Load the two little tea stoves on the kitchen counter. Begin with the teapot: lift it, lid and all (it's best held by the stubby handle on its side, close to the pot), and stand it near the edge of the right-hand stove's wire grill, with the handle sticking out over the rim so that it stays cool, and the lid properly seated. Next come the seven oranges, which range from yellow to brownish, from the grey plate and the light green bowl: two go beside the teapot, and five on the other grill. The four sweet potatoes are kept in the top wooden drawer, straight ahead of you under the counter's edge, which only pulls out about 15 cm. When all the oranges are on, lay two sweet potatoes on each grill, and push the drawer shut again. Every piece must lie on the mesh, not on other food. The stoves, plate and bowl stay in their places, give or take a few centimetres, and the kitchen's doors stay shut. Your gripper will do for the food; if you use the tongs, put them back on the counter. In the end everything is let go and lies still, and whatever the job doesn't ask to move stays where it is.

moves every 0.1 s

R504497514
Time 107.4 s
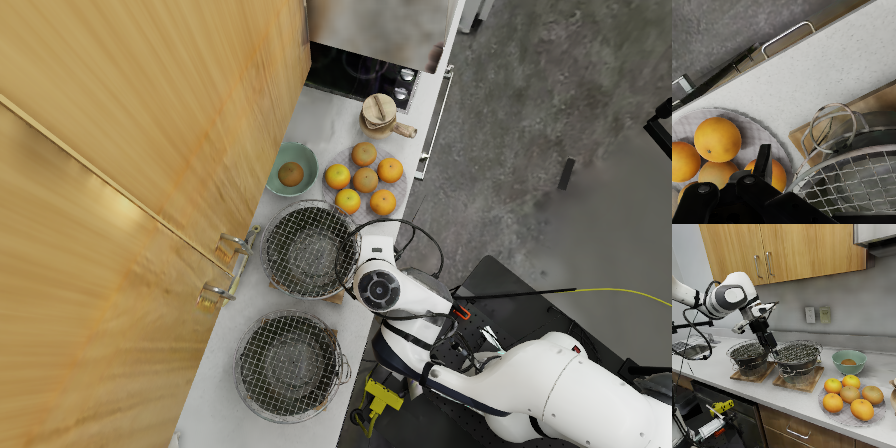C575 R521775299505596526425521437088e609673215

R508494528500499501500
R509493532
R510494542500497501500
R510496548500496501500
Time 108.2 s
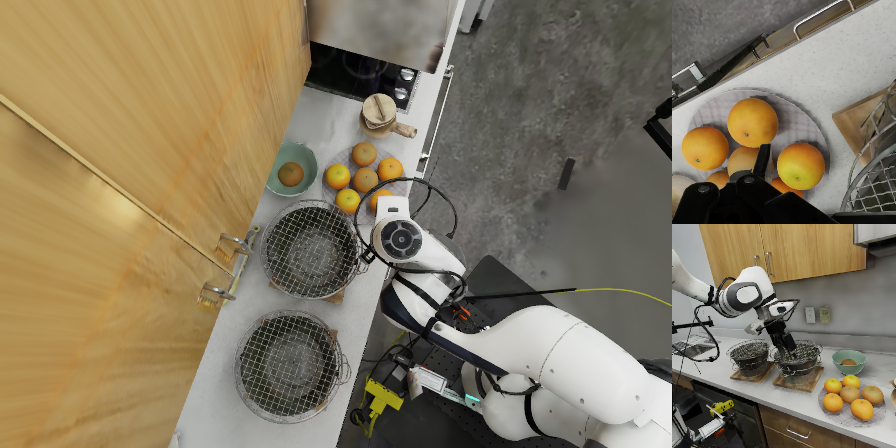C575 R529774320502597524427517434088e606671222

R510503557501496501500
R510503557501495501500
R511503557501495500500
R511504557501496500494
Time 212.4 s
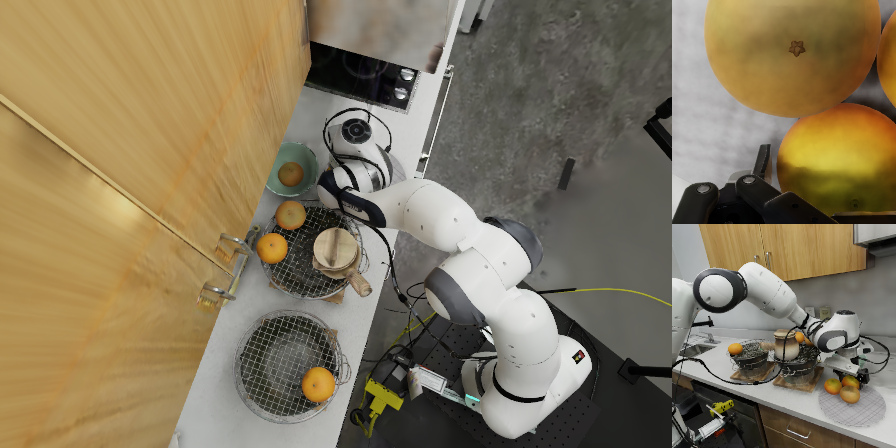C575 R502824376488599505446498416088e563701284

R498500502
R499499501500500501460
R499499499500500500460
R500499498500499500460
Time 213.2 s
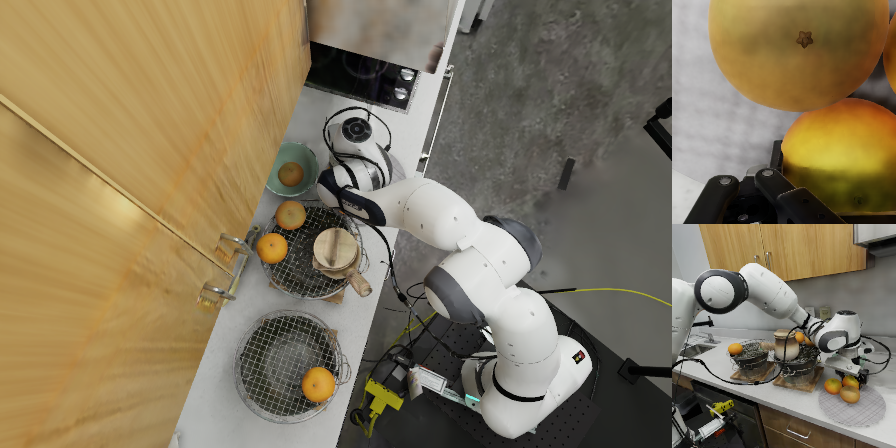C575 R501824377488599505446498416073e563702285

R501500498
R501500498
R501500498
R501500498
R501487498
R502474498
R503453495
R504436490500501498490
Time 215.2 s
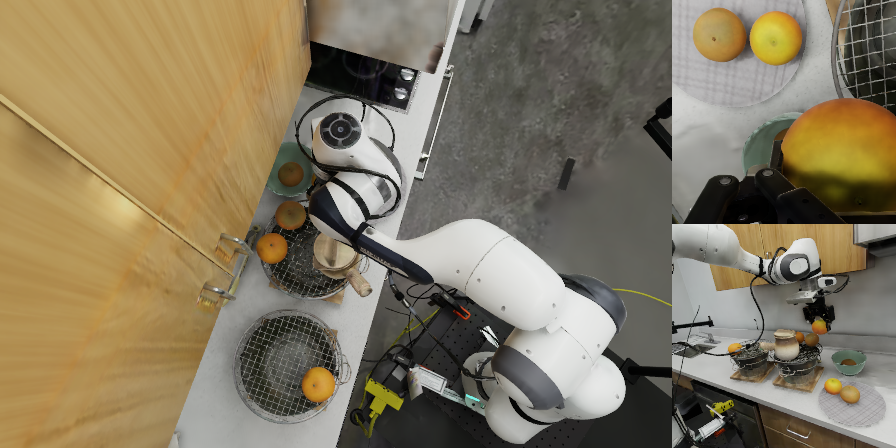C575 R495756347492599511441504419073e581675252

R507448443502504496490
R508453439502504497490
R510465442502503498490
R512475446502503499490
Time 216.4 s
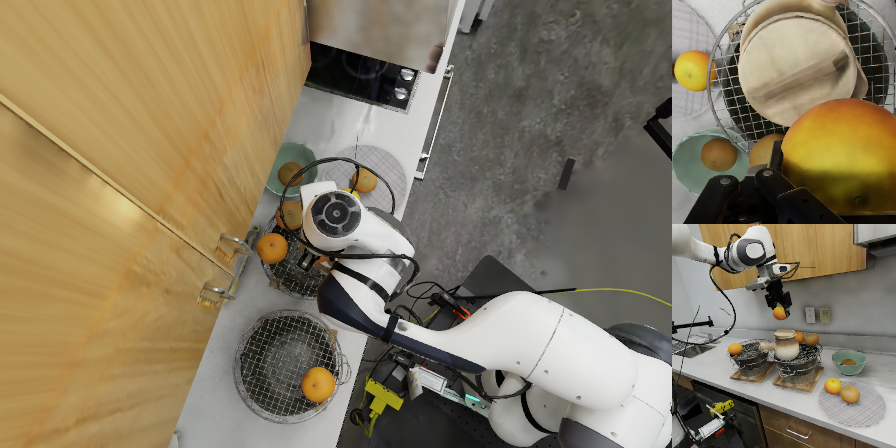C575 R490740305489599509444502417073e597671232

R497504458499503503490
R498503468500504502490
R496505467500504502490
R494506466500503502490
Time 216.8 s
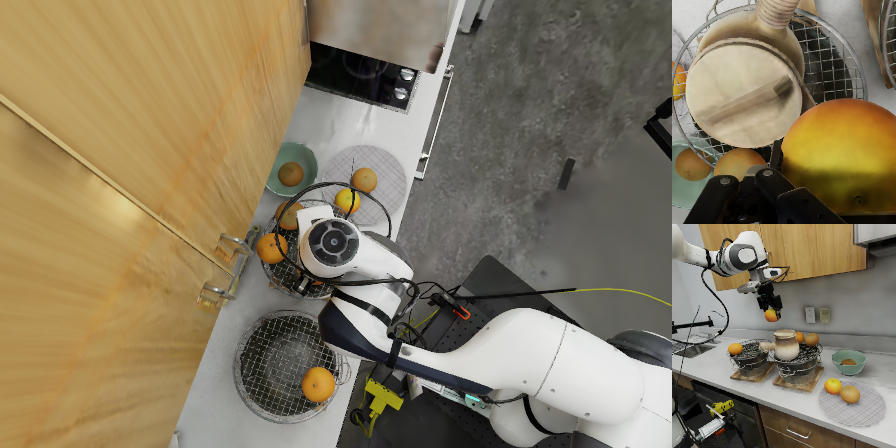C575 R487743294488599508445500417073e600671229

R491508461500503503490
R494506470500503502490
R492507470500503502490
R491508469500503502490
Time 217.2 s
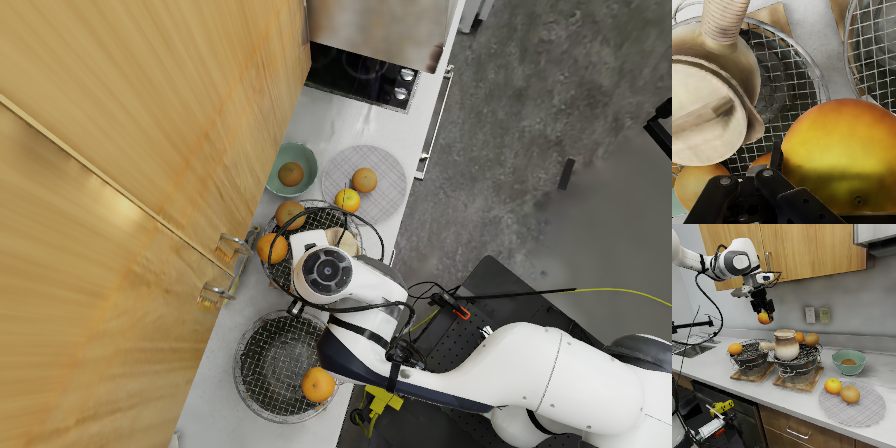C575 R483746284486599506446498416073e601671228

R487510464500503502490
R491507472500503502490
R489508471500503502490
R487509470500503502490
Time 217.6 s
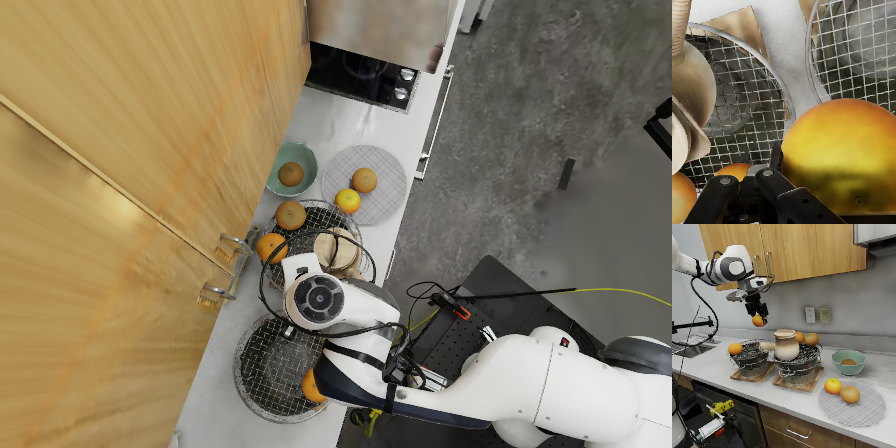C575 R479749274485599505447497415073e600671227

R484512466499503502490
R487509473500503501490
R484511472499503501490
R482513472
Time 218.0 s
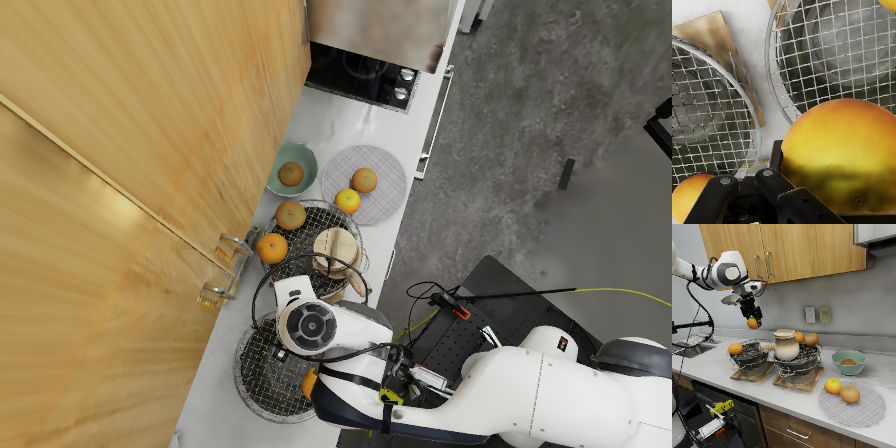C575 R475753264484599505448495415073e599671226

R478515467499502501490
R482512474
R481513473
R480513472499503500490
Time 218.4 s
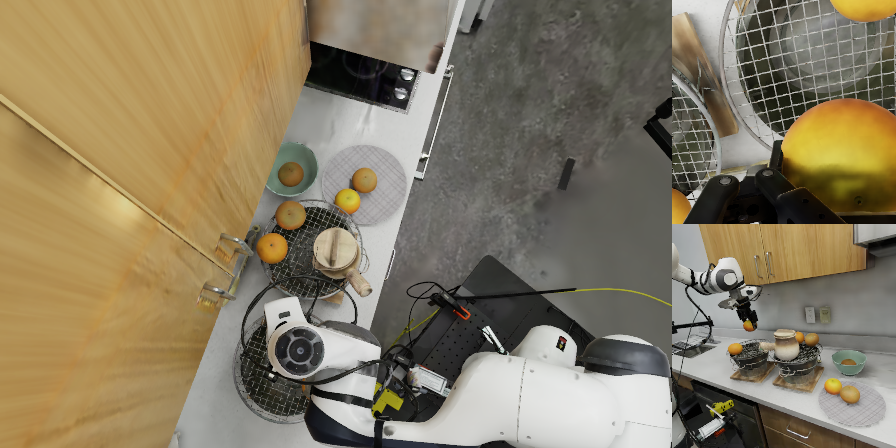C575 R470758254483599503449494414073e596671227

R476515468499502500490
R480511475
R477511475
R475512475499502501490
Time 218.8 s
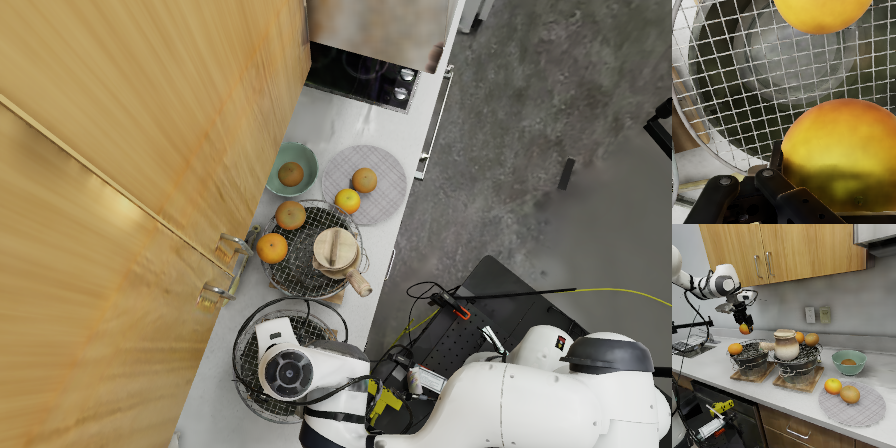C575 R465763245483599501450493414073e592671228

R471514470
R476510478
R475512477
R473513477501502500490
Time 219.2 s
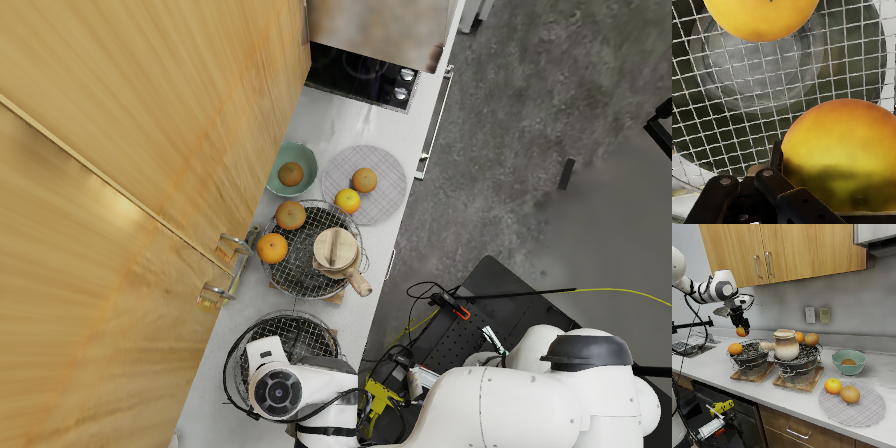C575 R460768236482598499451490413073e587672229

R475511481
R475515482
R477517486
R480514490502502500490
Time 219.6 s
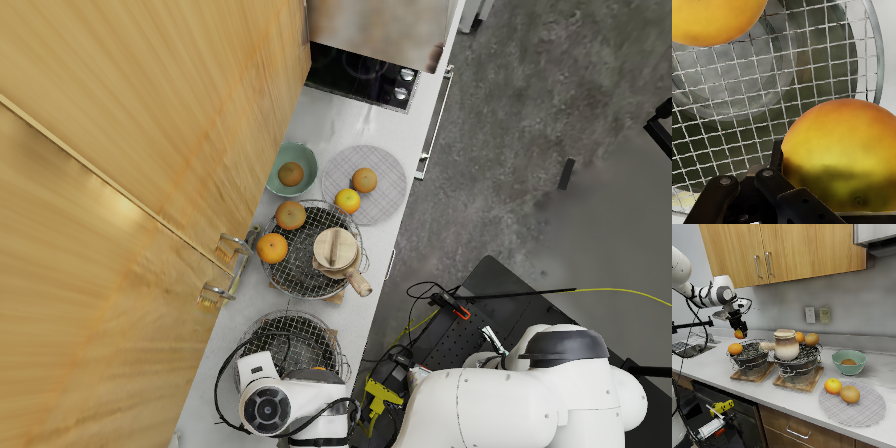C575 R455773229482598498452490413073e581673231

R484515496
R487514501
R489512504502503500490
R491511504502503500490
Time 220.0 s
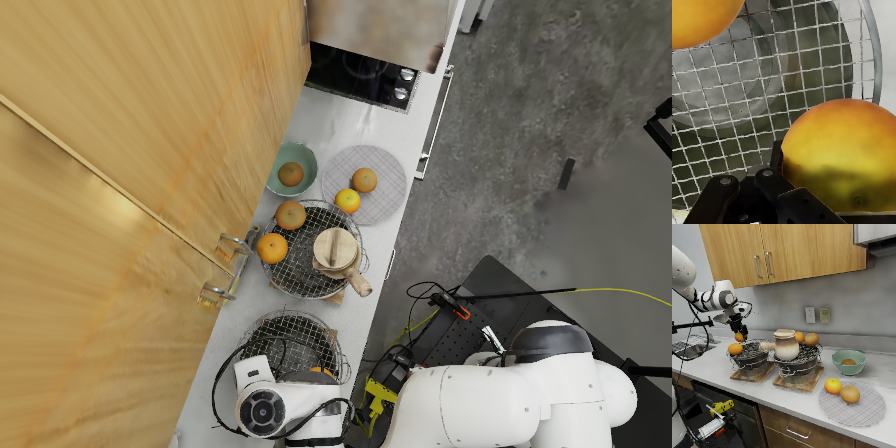C575 R453778228483598497452489413073e577674233

R492509504503503500490
R493508505503503500490
R494508505503503501490
R494508504503503501490
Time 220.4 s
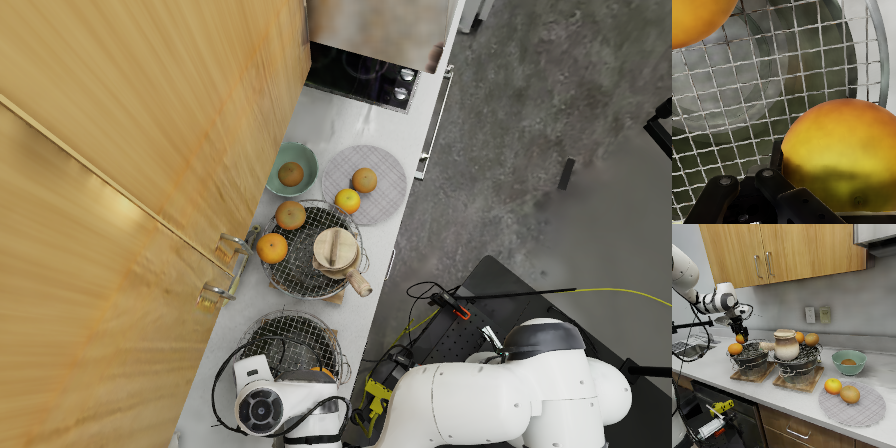C575 R453781228483599497452489413073e575674234

R495507504503503501490
R496505504503502500490
R497502504503502500490
R497500505503502501490
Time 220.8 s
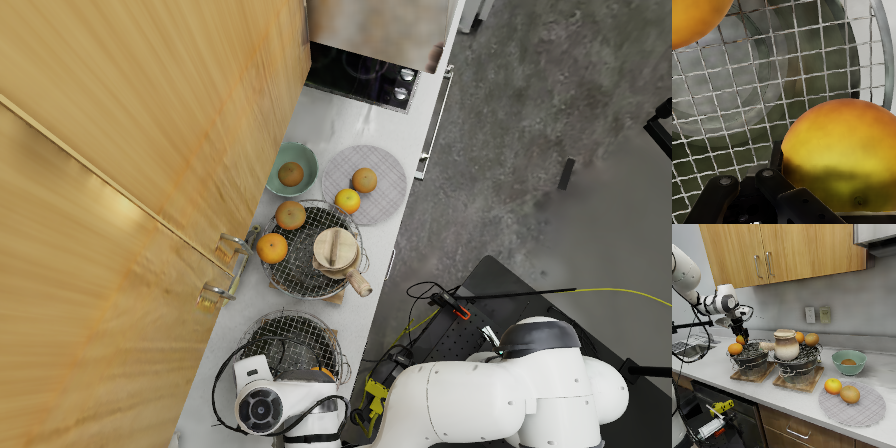C575 R452783227483599497452489413073e574675234

R497499505503502501490
R497499505503502501490
R498499504503502500490
R498499503
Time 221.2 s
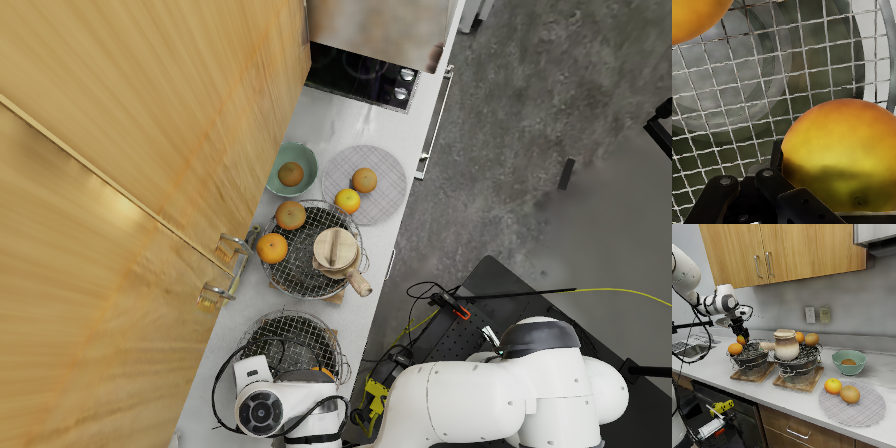C575 R452783228483598499451491413073e574675234

R498499501
hold
hold
hold
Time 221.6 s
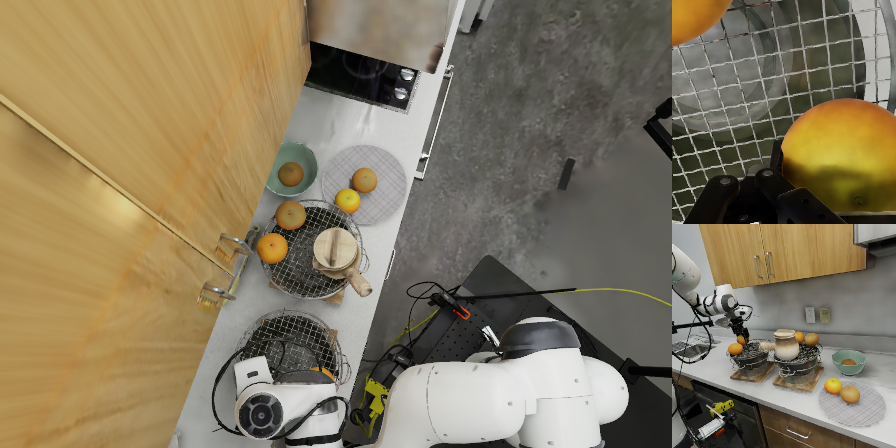C575 R452783229483598500450491414073e574675234

hold
R499500501499500500516
R500500501499500500516
R500500500500500500516
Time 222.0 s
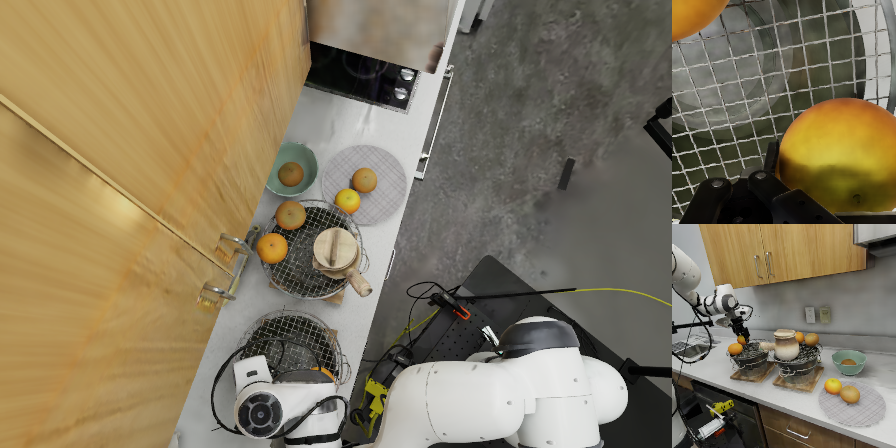C575 R452783229482598500450491414083e574675234

R500500499500500500510
hold
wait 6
R502487501
R503474501
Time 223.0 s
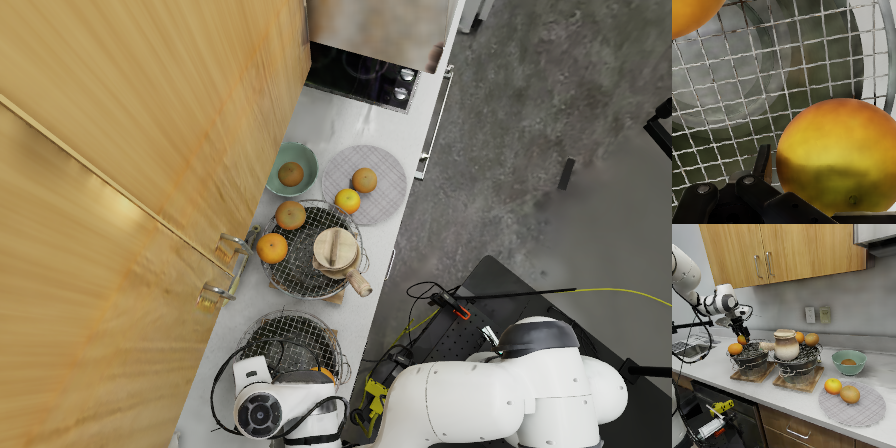C575 R451782229482598500450491414088e574675234

R508464507
R514458511
R522460520499499499500
R528464528498497499500
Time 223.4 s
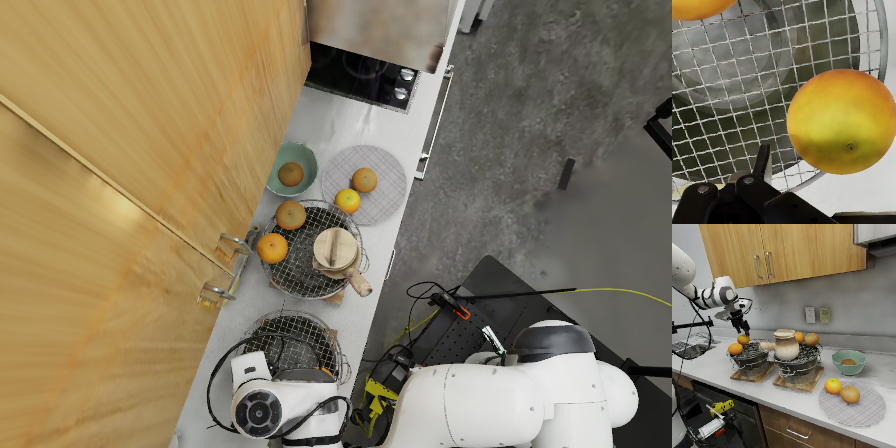C575 R452772232482598501449491414088e579673232

R527473526498497499500
R530478530499497499500
R533481531499496499500
R536481534499496498500
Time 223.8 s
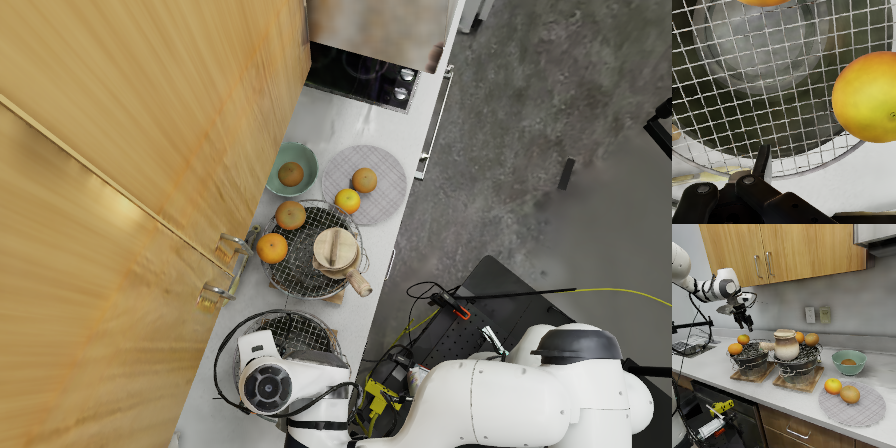C575 R457765242482598501450491414088e585672231

R531485526499496499500
R531484527499496499500
R532485527498496499500
R535483532498496499500
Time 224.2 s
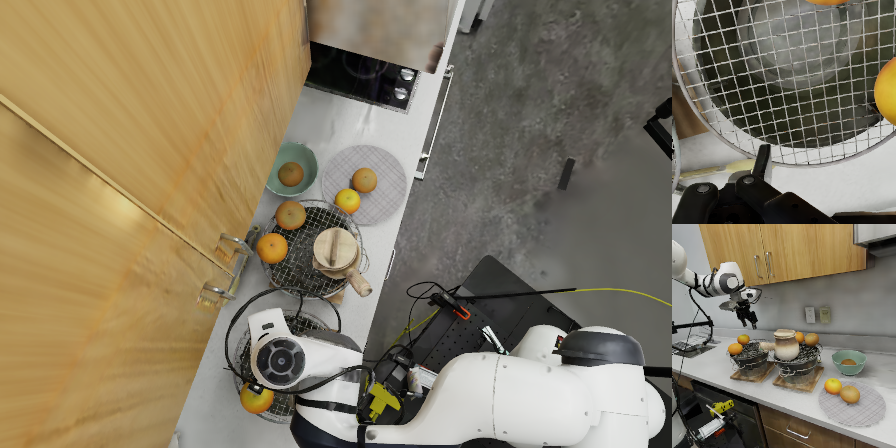C575 R463760251483598501451492413088e591671230

R530486526498496500500
R531486526498496500500
R532486527498496500500
R534485531498495499500
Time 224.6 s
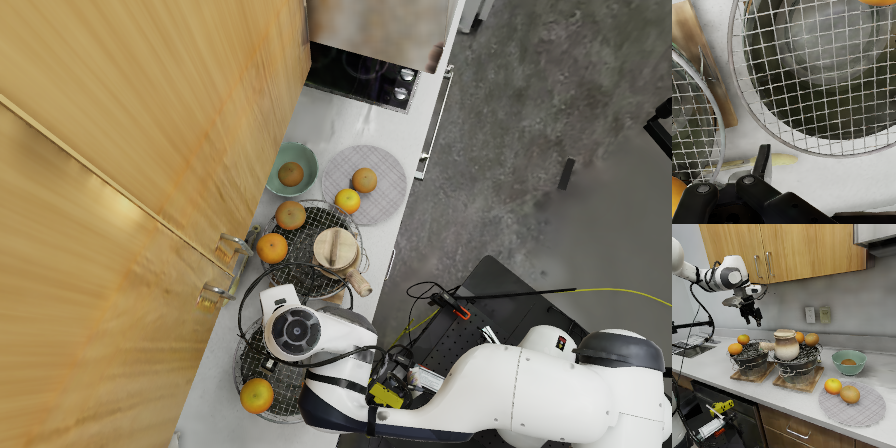C575 R469755261483599500452492412088e595671229

R529488524498496500500
R529488525498496500500
R529488526498495500500
R531487530498495500500
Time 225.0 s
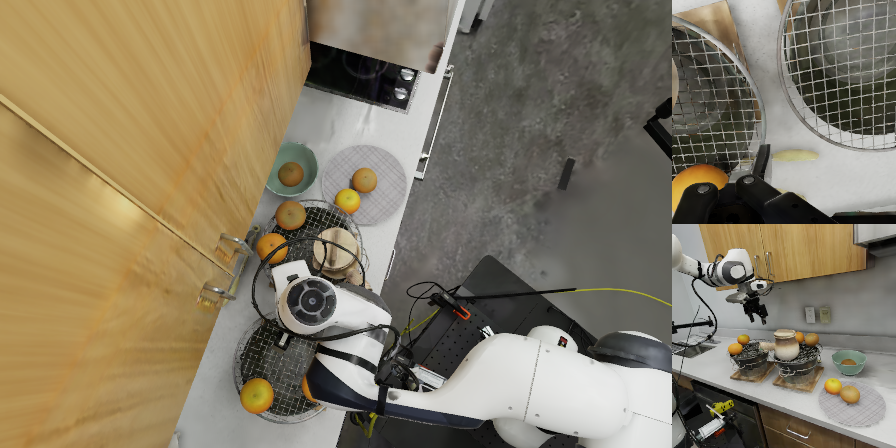C575 R476751271483599500454493412088e599671228

R527489524498495500500
R526489525498495500500
R526488526498495500500
R528487530497495500500
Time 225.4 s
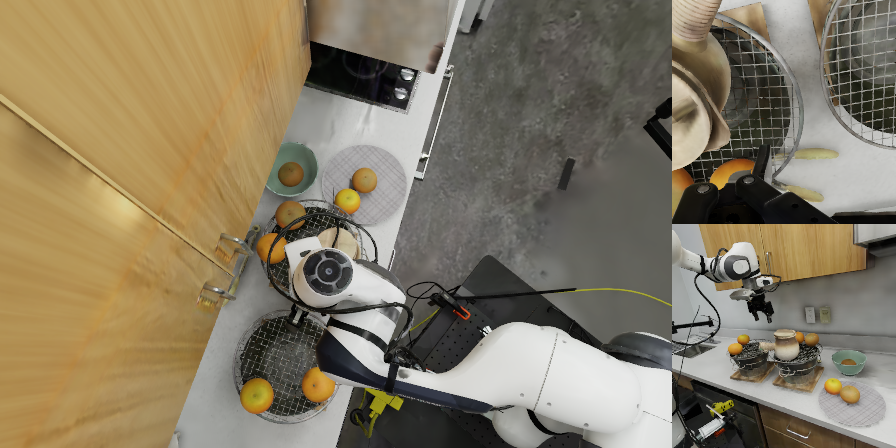C575 R482748281484599500455493411088e601671228

R523488524497495500500
R522488526498495500500
R521488528498494500500
R522487533498493500500
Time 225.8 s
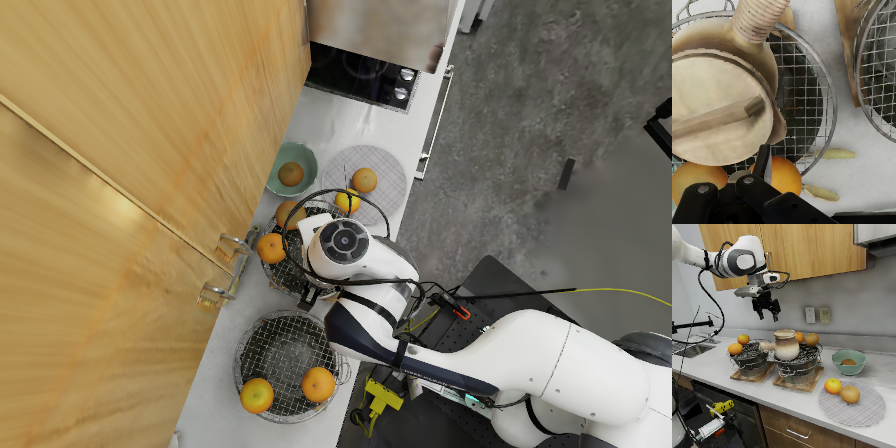C575 R488746289484599499457493410088e602671229

R519489527498494500500
R519490529498494500500
R518492531498493499500
R519493537498493499500
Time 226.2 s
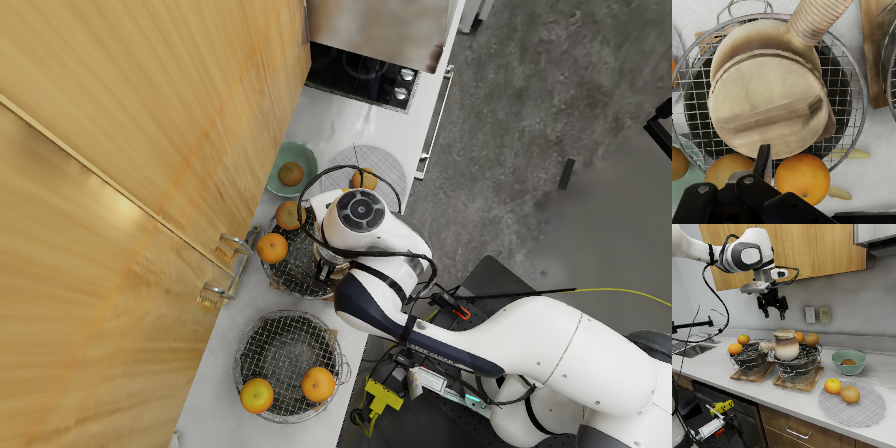C575 R495743300484599498460492409088e603671230

R514495531498494499500
R513498534499493499500
R513500535499492498500
R515501540499492498500
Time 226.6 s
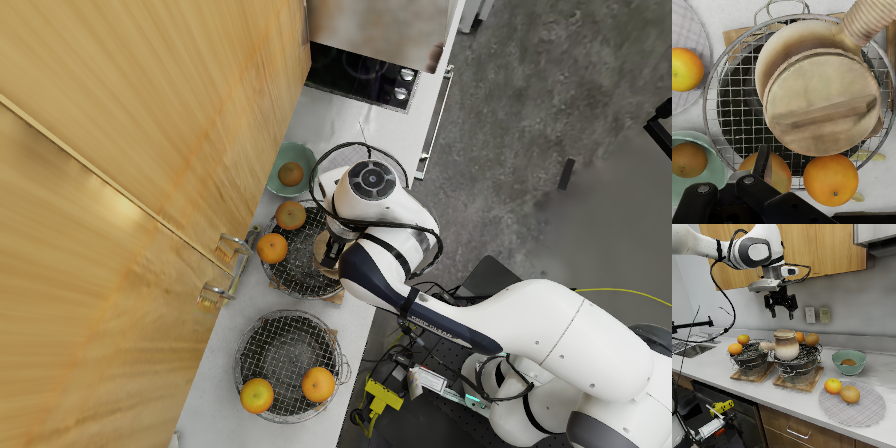C575 R499743311485599497463492407088e601671233

R513500534499493498500
R512503536500492498500
R511505538500491498500
R513508542500491497500
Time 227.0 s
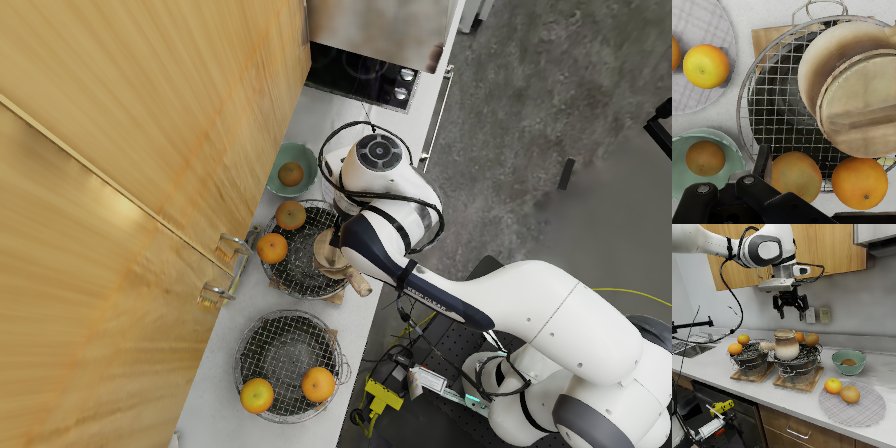C575 R503744321486599497467492406088e597671237

R511507535500492497500
R510510536500492497500
R509513537500491498500
R510516541501490498500
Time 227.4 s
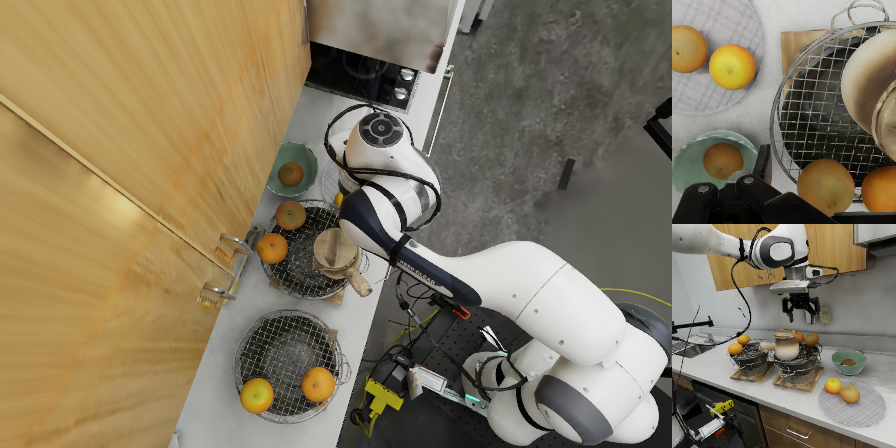C575 R507748332488599496472493404088e593672242

R508513534501491498500
R508517535501491499500
R507521535502491500500
R508526538502490501500
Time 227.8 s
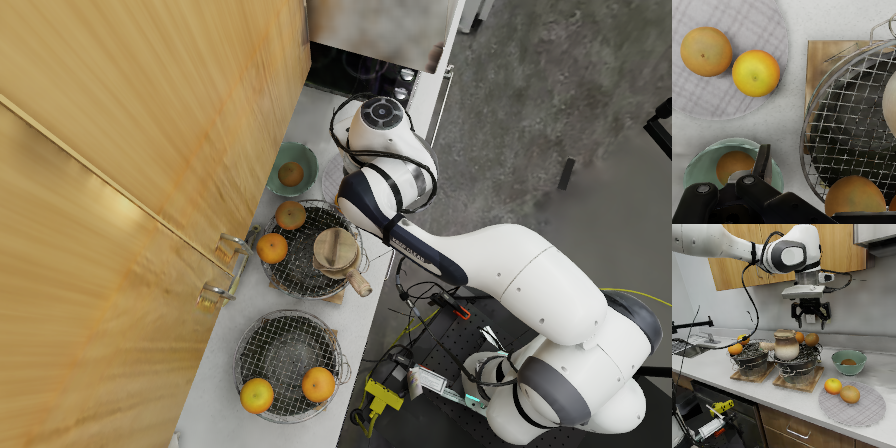C575 R510753340491599496477494403088e589673247

R505520530502492501500
R505524528502492502500
R504528526502491503500
R505534528502490504500
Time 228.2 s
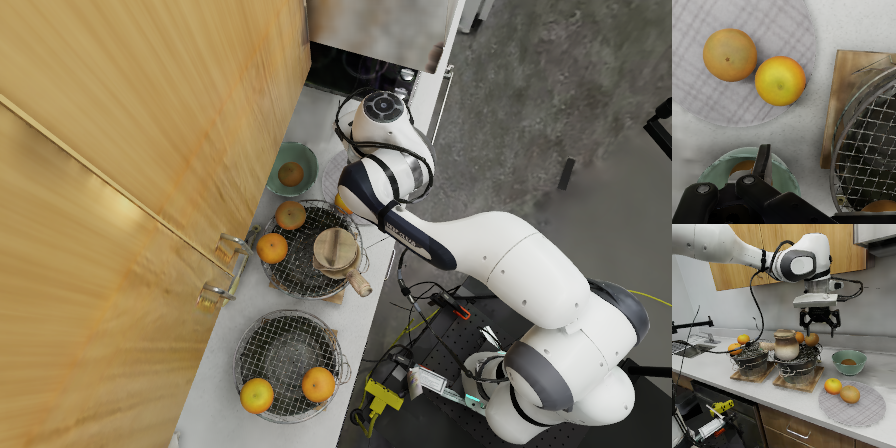C575 R513761349492600497484496401088e585674252

R504529522502492504500
R504532521501492505500
R504535519501491506500
R506539521501490506500
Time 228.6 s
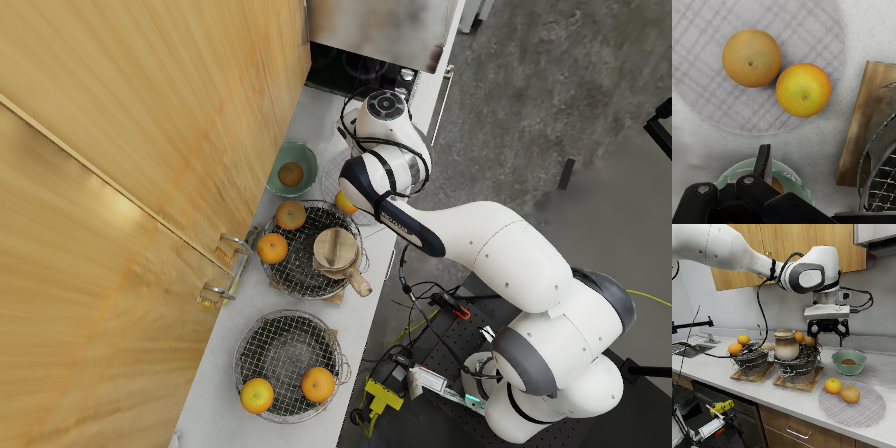C575 R516771356492600498490497400088e582676257

R505532517501492506500
R506534517500492506500
R505535518500492506500
R506539520501491506500
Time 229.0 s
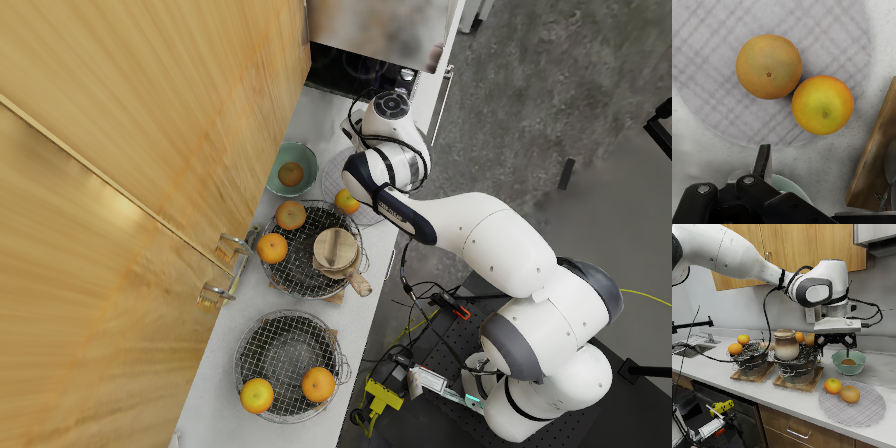C575 R518781361490599498497497400088e579679262

R505532517501492505500
R505534517501492505500
R504534518501492506500
R503534519501492506500
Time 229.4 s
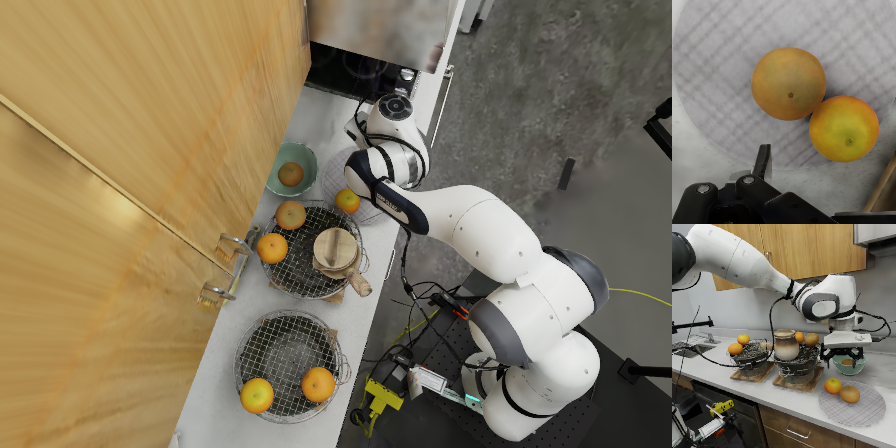C575 R521792366489599498504498400088e576682267

R502527515501494506500
R500524514501494505500
R497519512501495505500
R496516512501495506500
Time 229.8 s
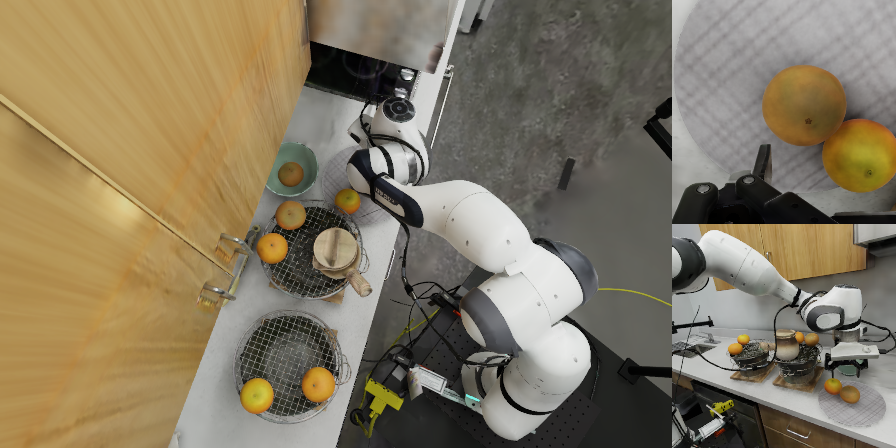C575 R523800369489599497508498400088e575685271

R496515512501496506500
R496510510500496505500
R496509509500497505500
R495507508501497505500
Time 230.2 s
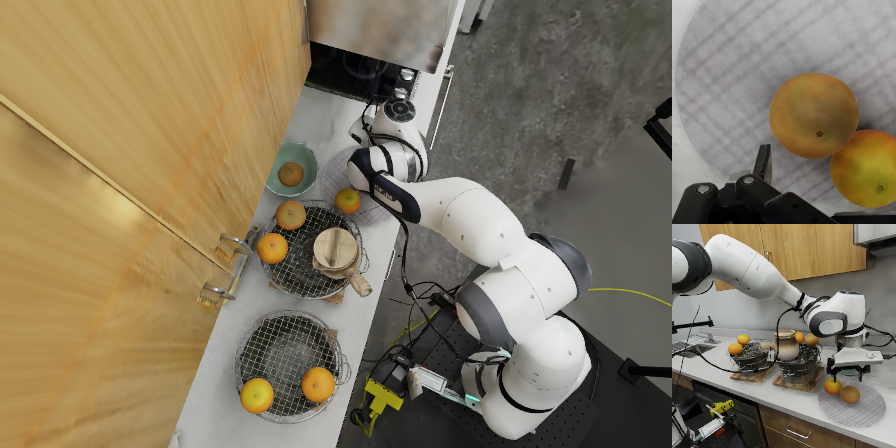C575 R524804371488599497510498401088e574687273

R495508507501497505500
R495508507501498505500
R495509506500498505500
R495507506500498505500
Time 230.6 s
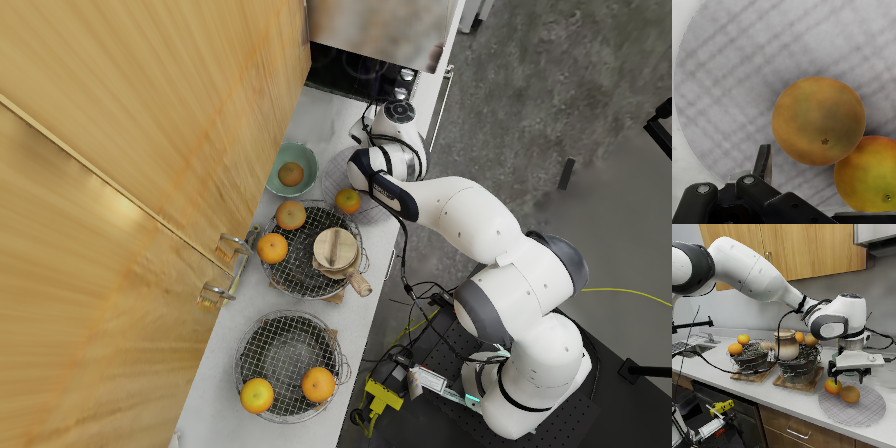C575 R524806371488599497511498401088e573688274

R495505506501498505500
R495502506501498505500
R495500505501498505500
R495499504501499505500
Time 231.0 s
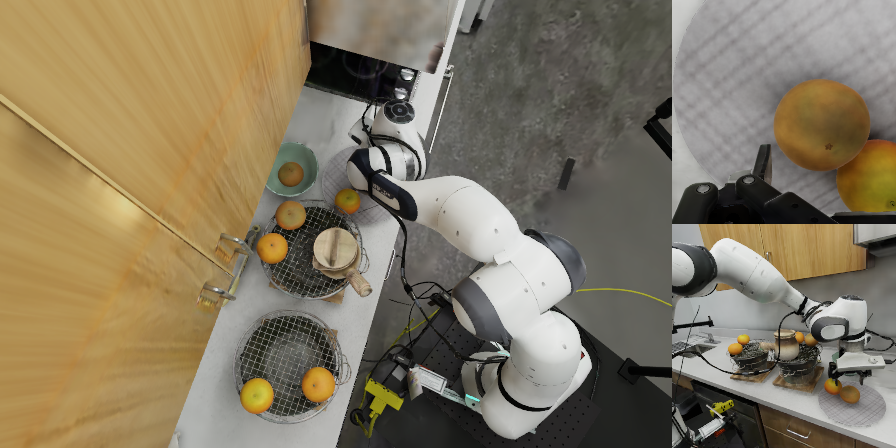C575 R523808372488599497512498401088e573688275

R495499504501499505500
R497499504500499504500
R499500502
hold
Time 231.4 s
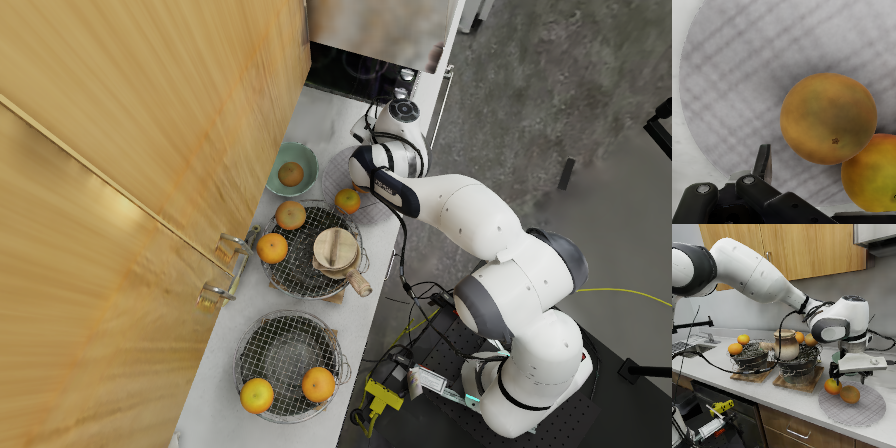C575 R523807373484599497513499401088e574688276

hold
hold
hold
hold
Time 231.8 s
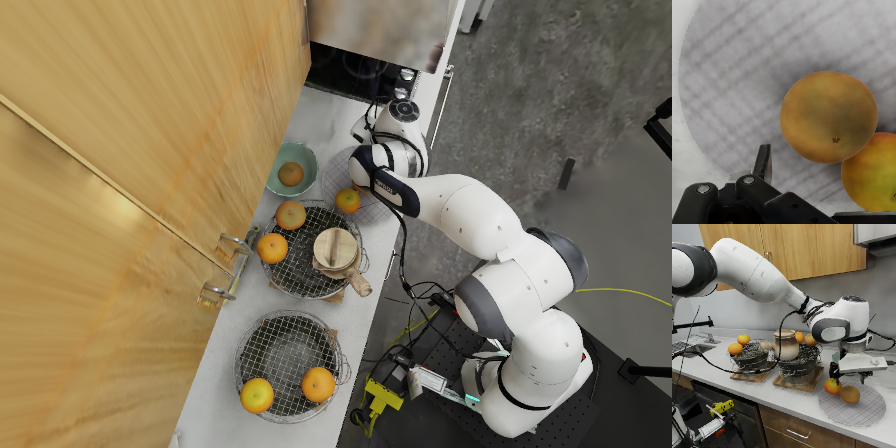C575 R522807373483599497513499401088e574689276

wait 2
R498514500
R497528499500499499500
R496537499
R496539499
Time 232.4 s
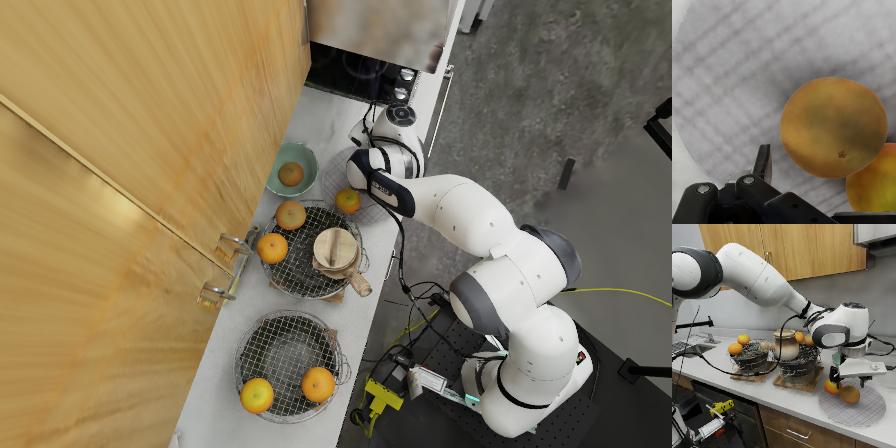C575 R522814372484599497513499401088e572691278

R497533499
R498525500
R498516501
R498511501
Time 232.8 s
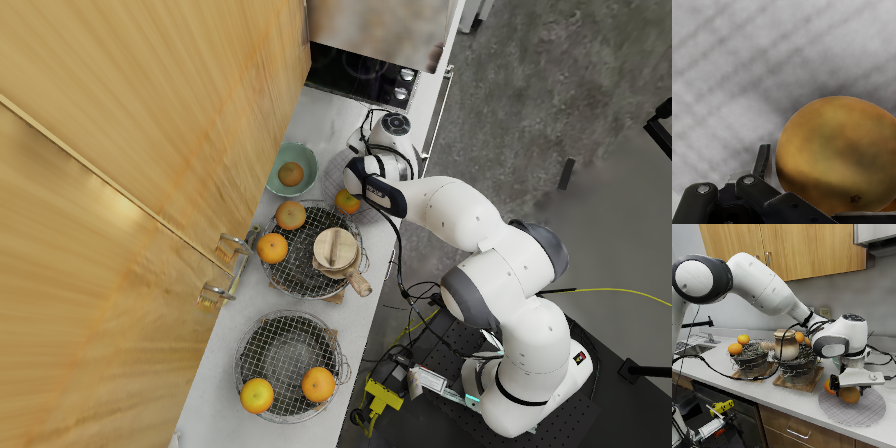C575 R521823372485599497514499401088e570695281

R499506501
R499502501
hold
hold
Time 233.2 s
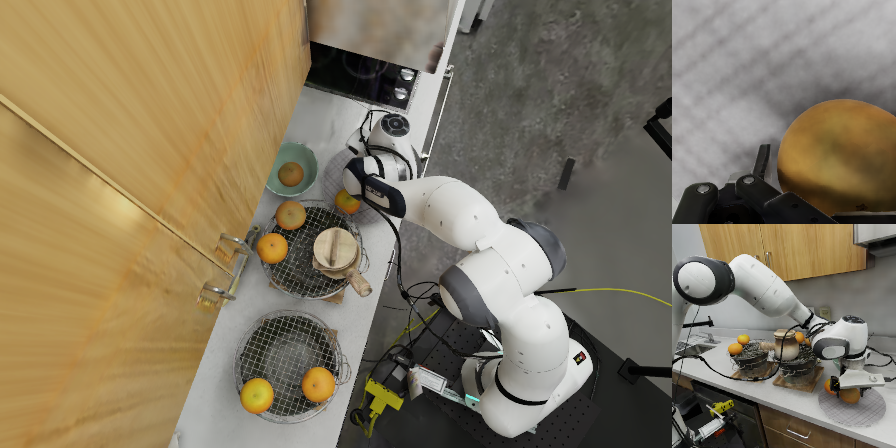C575 R521824372485599497514499401088e569695282

hold
hold
hold
hold
R500500500500500501460
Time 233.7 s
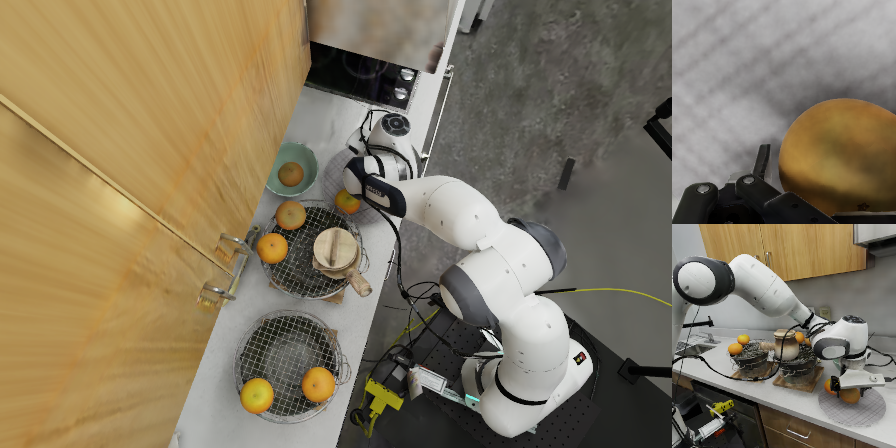C575 R521824373484599497514499401087e570695282

R500500500500500501460
R501500500500500500460
R501500499500500500460
R501501498500500500460
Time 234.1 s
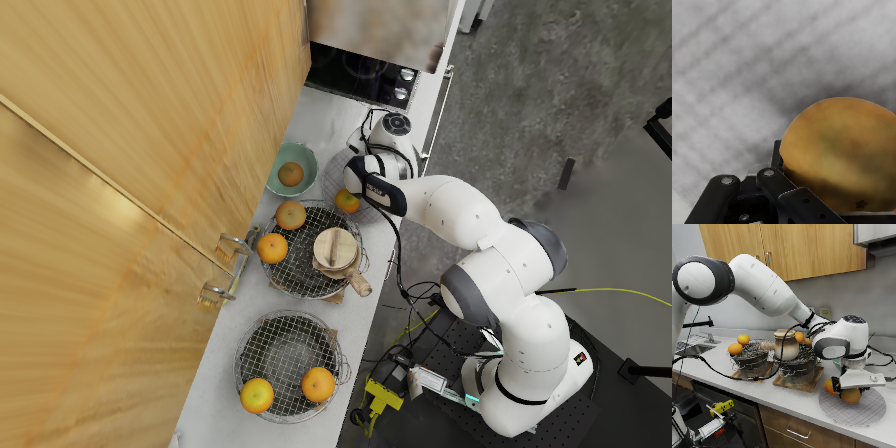C575 R521823373483599497514499401071e570695282

R501501498500500500460
R501501498500500500460
R501501498500500500460
R501501498
R501501498
R501501498
R501501498
R502488498
R502475498
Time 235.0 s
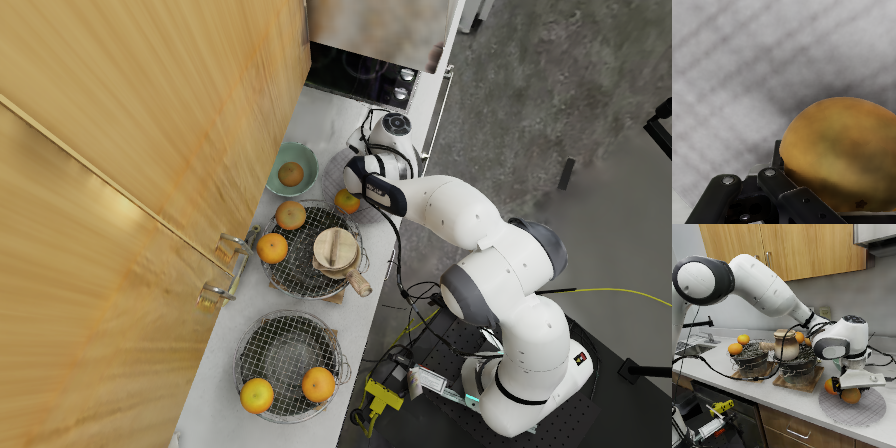C575 R520823373483599497514499401071e570695282

R500456495500502499490
R498438492500504499490
R494424482500508497490
R491417474499511495490
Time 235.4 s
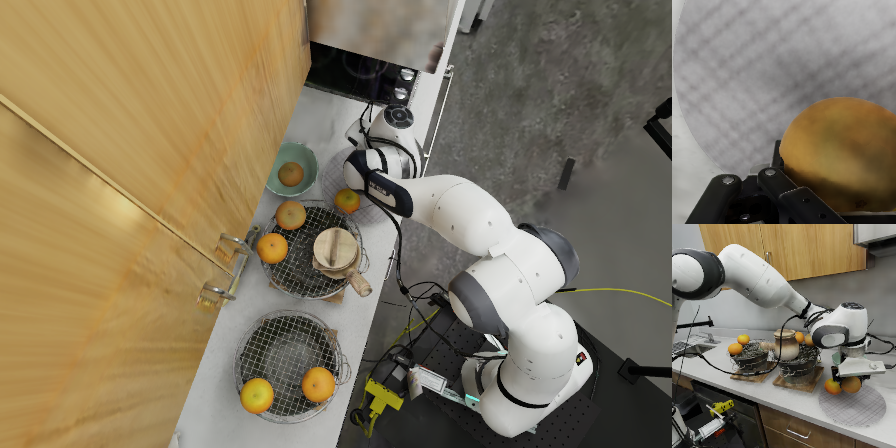C575 R517810373481598499511501401070e572690277

R488417466499514494490
R487419463499516494490
R488423461500517493490
R489426461500518493490
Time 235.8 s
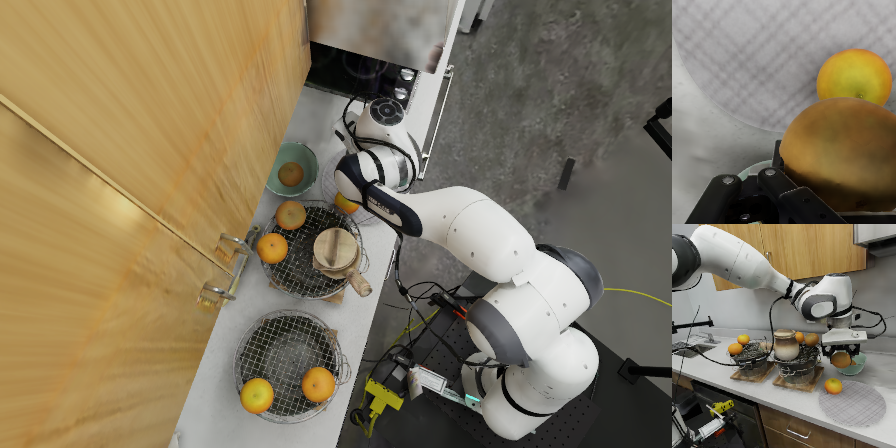C575 R509787365483599502498501400070e576682266

R489428460500518494490
R489429459500518494490
R489431457501518495490
R488433456501518495490
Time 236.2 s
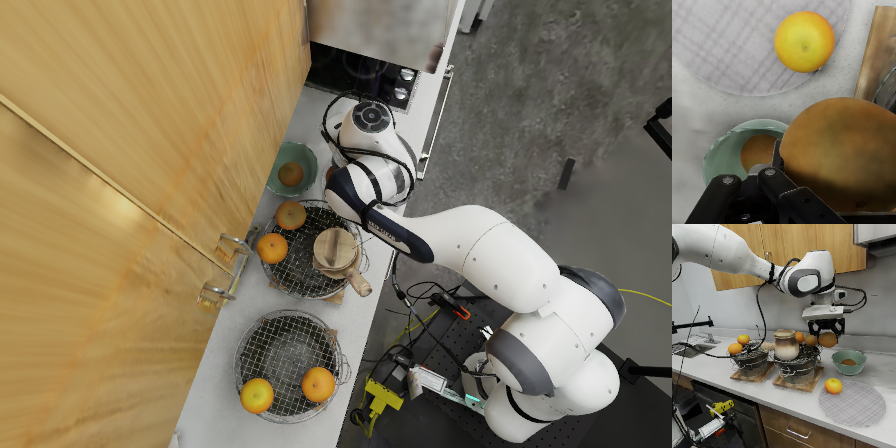C575 R501768353485599504483501401070e581677256

R486435454501517496490
R485437452502517496490
R485441450502516497490
R485444447503516497490
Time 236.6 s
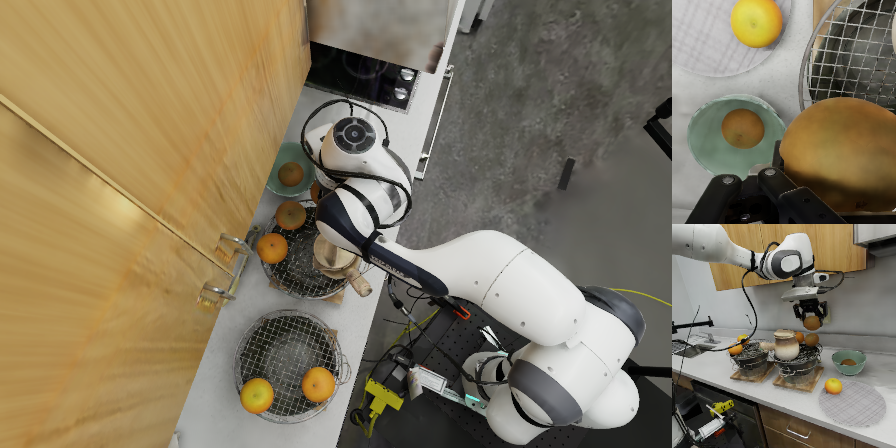C575 R493752338485599506471502404070e585673247

R489454450502514498490
R493463454502513498490
R497471458502512498490
R503481472502510497490
